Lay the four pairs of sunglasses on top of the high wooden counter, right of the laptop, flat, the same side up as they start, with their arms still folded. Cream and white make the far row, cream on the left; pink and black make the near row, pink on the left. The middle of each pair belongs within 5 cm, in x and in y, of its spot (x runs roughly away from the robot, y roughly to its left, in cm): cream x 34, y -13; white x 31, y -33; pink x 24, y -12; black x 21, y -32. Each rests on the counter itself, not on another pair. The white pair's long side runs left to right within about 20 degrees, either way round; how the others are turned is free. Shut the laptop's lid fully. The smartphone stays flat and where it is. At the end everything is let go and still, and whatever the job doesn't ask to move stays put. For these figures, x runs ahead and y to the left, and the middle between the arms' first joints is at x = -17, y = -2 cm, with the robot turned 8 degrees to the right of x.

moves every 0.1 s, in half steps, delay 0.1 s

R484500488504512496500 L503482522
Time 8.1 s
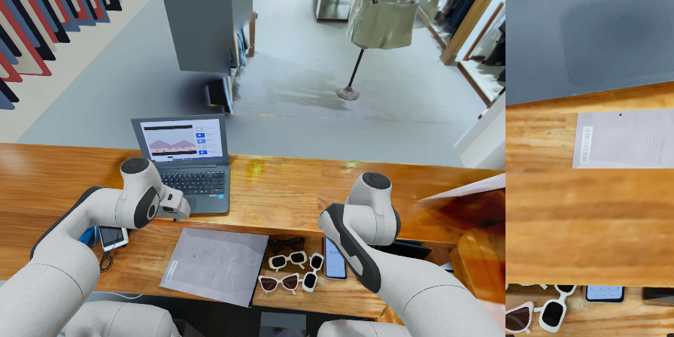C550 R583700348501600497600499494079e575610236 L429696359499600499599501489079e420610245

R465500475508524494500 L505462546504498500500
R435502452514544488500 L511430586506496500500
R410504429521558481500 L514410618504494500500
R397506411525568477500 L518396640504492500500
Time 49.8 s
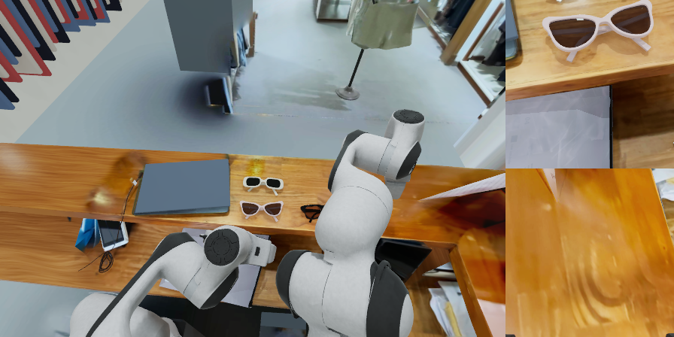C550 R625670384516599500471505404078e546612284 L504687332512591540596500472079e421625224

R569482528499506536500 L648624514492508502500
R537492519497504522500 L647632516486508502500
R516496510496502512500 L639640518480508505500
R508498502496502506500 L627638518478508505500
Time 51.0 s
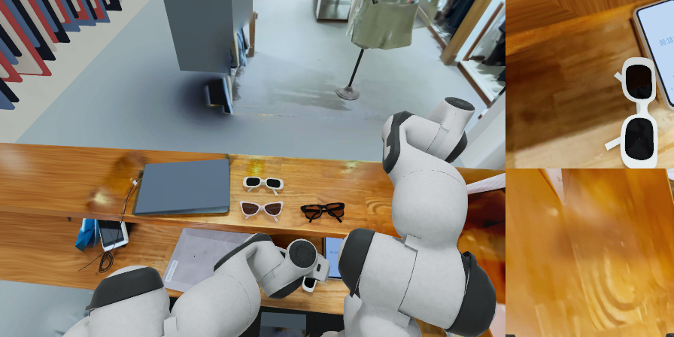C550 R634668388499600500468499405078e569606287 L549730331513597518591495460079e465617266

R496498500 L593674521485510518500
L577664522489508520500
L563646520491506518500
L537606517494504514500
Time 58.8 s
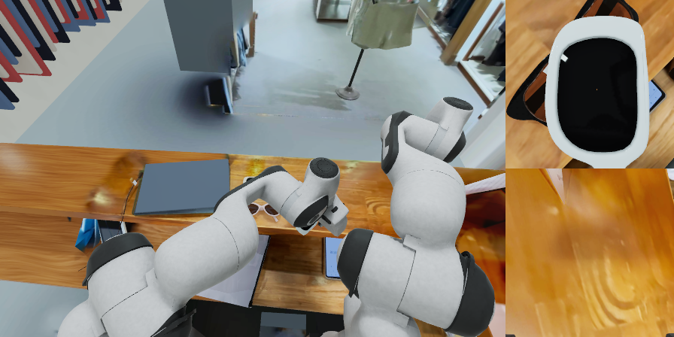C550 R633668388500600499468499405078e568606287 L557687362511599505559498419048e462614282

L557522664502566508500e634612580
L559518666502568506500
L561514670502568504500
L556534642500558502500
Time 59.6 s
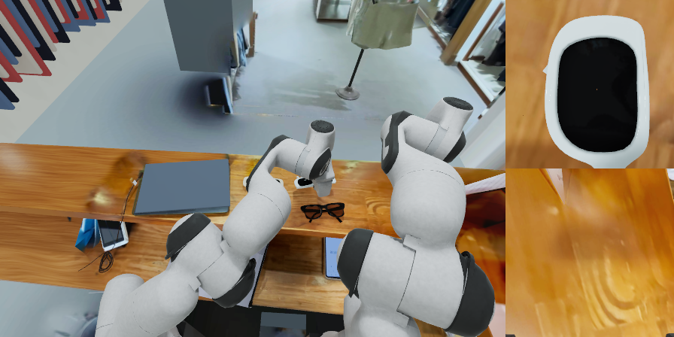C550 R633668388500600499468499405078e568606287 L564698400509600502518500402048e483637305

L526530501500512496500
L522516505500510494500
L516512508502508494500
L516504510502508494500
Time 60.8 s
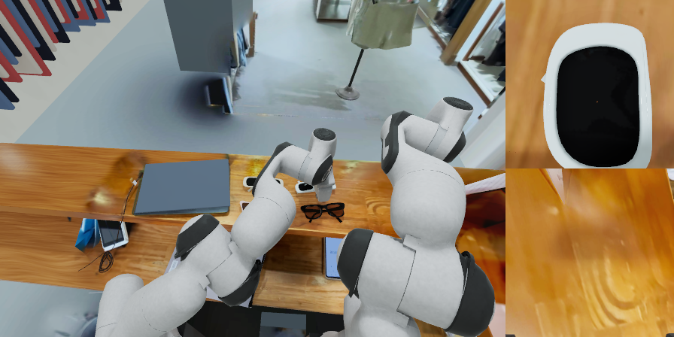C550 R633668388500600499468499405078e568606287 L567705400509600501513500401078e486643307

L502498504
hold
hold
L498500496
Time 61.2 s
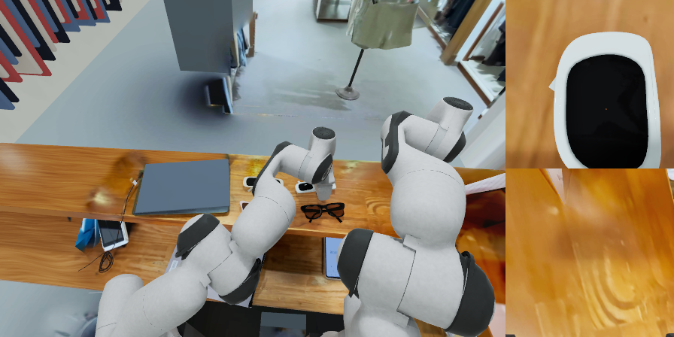C550 R633668388500600499468499405078e568606287 L568705401510599501512500401078e486643308

L498500496
L498498496
L498498496
L498498496
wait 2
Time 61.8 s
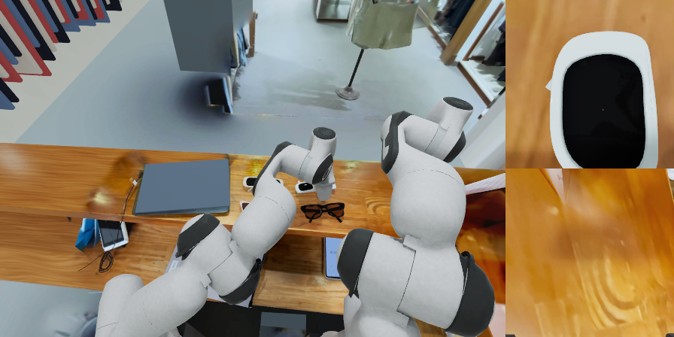C550 R633668388500600499468499405078e568606287 L568705401510600501512499401078e486643308

hold
L496476498
L496452496
L492418490
L490390486
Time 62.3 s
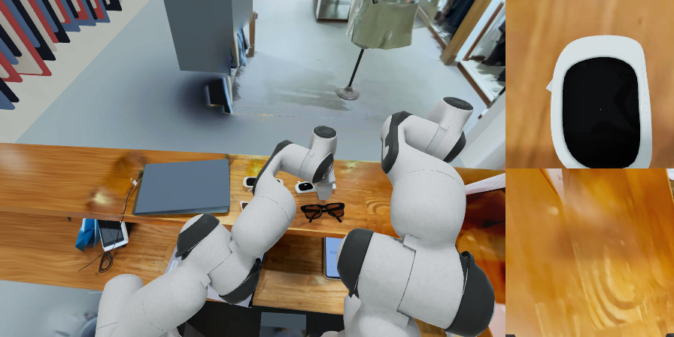C550 R633668388500600499468499405078e568606287 L568701401510600500511499401078e485642308

L483372478
L477366471
L477388471
L479414473
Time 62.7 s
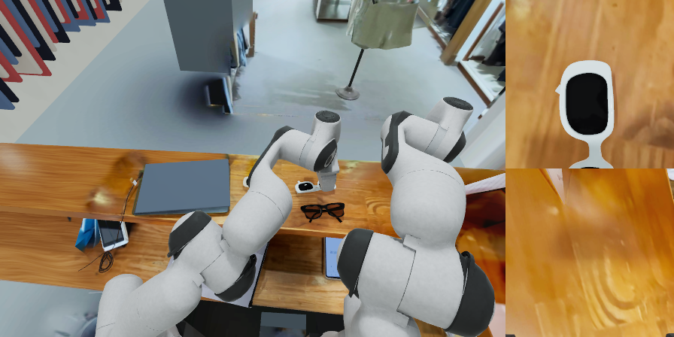C550 R633668388500600499468499405078e568606287 L567683398512599500510498401078e483638307

L483452480502496504500
L488480488502496504500
L490498492502496504500
L492502494502494504500
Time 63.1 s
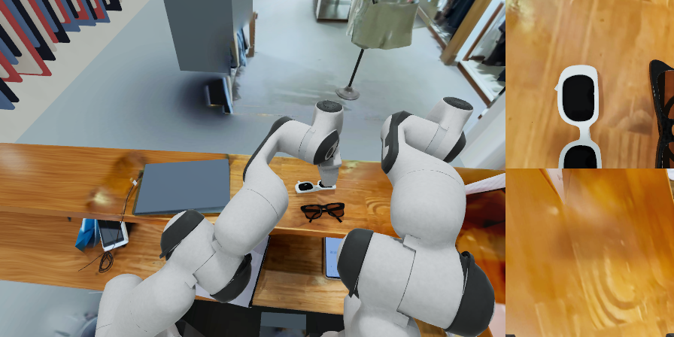C550 R633668388500600499468499405078e568606287 L566676396512599500510498400078e481635306

L492502494502494504500
L492502494502494504500
L492502494
L492502496
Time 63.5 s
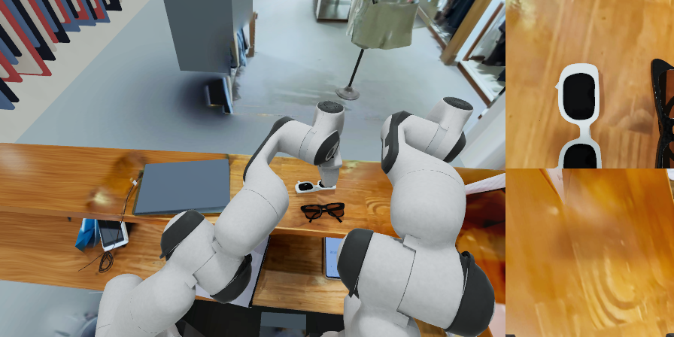C550 R633668388500600499468499405078e568606287 L566677396511599500511499401078e481635306

L494500496
L496498498
L498496500
hold
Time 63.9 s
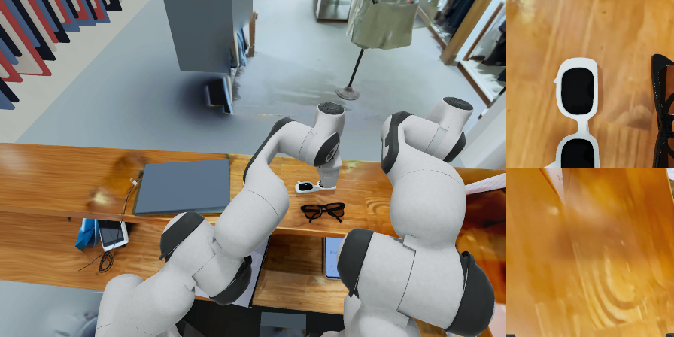C550 R633668388500600499468499405078e568606287 L565677395509600500512499401078e481634305

hold
hold
L504502502
L502502500
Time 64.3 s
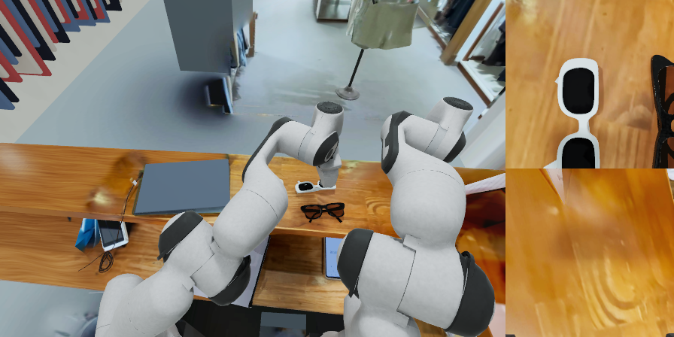C550 R633668388500600499468499405078e568606287 L564676396510599501513499401078e480633305

hold
hold
hold
hold
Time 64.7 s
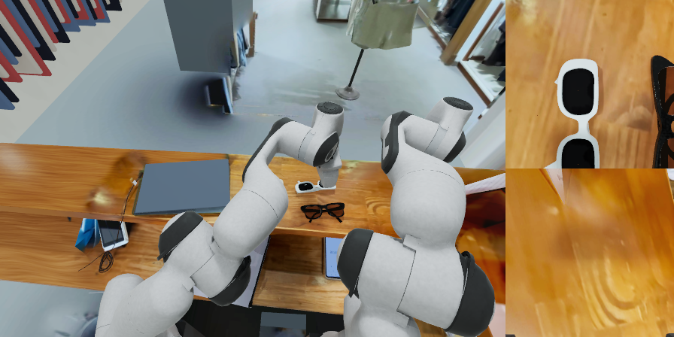C550 R633668388500600499468499405078e568606287 L565676396510599501513500401078e480633305

hold
hold
hold
hold
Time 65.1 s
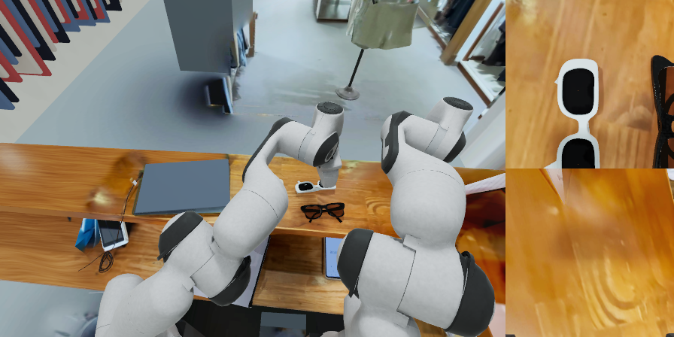C550 R633668388500600499468499405078e568606287 L565676396510599501513500401078e480633305

hold
hold
hold
hold
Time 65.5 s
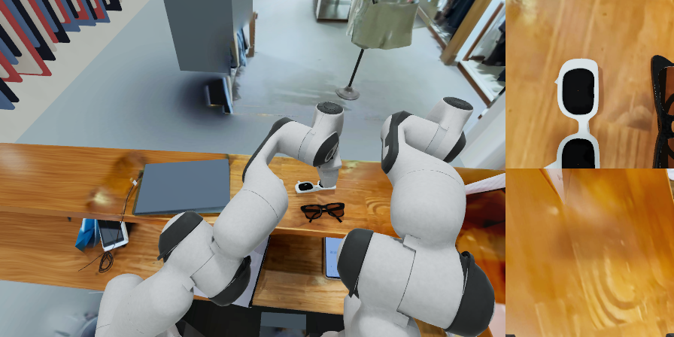C550 R633668388500600499468499405078e568606287 L565676396510599501513500401078e480633305

done
